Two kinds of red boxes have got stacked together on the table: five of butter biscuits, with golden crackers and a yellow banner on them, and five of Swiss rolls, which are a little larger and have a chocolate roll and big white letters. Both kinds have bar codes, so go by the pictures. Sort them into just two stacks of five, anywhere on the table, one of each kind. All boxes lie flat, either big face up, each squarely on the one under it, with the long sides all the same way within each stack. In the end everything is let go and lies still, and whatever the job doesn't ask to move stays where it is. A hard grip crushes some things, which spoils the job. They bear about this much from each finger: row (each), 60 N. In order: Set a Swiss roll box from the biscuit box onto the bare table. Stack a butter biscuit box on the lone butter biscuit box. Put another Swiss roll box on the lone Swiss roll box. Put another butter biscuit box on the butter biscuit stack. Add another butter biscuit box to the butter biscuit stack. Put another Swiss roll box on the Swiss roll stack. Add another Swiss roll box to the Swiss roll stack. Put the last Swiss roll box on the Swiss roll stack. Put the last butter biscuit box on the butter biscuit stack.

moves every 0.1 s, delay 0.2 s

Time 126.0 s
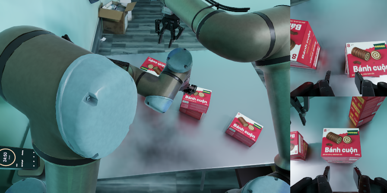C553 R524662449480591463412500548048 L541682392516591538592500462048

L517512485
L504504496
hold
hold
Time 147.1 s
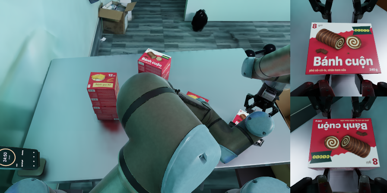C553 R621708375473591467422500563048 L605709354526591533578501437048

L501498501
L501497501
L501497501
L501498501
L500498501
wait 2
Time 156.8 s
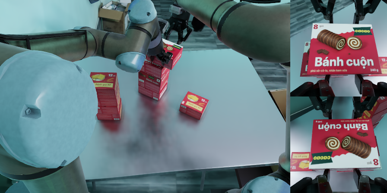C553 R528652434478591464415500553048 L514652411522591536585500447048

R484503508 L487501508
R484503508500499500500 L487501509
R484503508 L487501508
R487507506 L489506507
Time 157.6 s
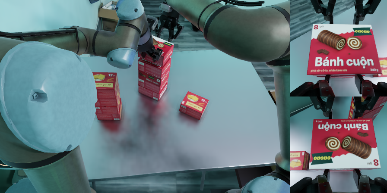C553 R520654440478591464414500552048 L506653417522591536586500448048

R498509499 L500508499
R499506500 L500506498
R500505501 L499504497
R502501506 L497501493
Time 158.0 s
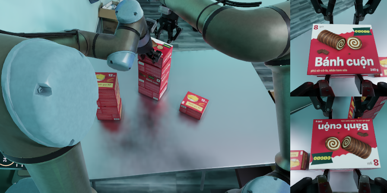C553 R519656440478591464414500552048 L505656417522591536586500448048

R505498511 L494498489
R506493512 L494492488
R506490509 L495490490
R504488507 L497487492
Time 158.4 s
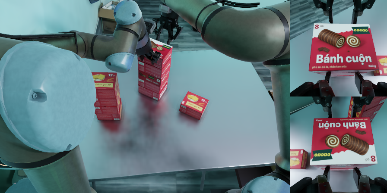C553 R520655442478591464414500551048 L504655415522591536586500448048

R504488507 L497488493
R504488507 L497487493
R504487507 L497486494
R504487507 L497486493
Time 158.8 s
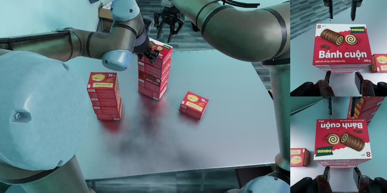C553 R522650444478591464414500551048 L503650412522591536586500448048

R504488507 L497486494
R504488506 L497486494
R504488506 L497486494
R504488507 L497486494
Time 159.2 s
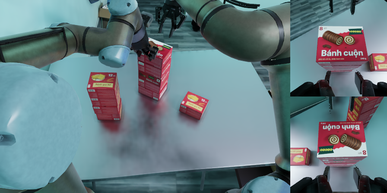C553 R523644446478591464414500551048 L501645410522591536586500448048

R503491506 L497490495
R502496504 L499495497
R501501501
R501503501
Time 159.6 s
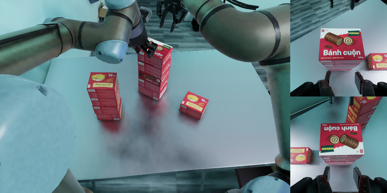C553 R524640448478591464414500551048 L500640409522591536586500448048

R501503501
R501503501
R501503501
R500503501
R500502501
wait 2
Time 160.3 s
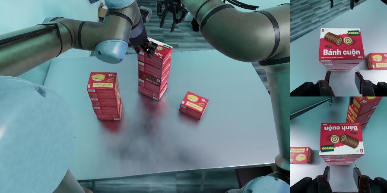C553 R524640448478591464414500551048 L500640408522591536586500448048

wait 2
L516506494
L552520479
L584532463
L579531461
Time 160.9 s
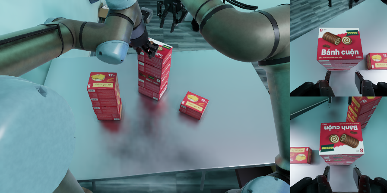C553 R524640448478591464414500551048 L504641407522591536586500448048

L543517477
L511505494
hold
hold
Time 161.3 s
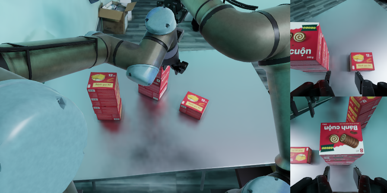C553 R524640448478591464414500551048 L526650396522591536585500448048

hold
L503506501
L515526501
L531553499
L545579493
L549593485
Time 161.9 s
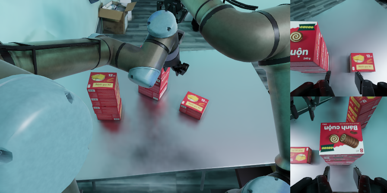C553 R524640448478591464414500551048 L529655397522591536586500448048

L547599476
L540594470
L530578470
L518551478
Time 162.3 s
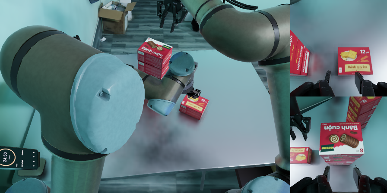C553 R524640448478591464414500551048 L546687391522591536586500448048

L508524489
L502506497
hold
hold
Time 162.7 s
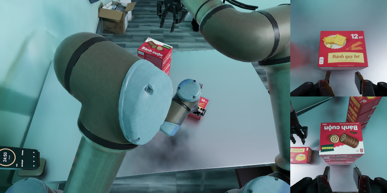C553 R524640448478591464414500551048 L552704384522591536586500448048

hold
R502503500
R507512500
R515526499
R523538497
R531547493
R537555488
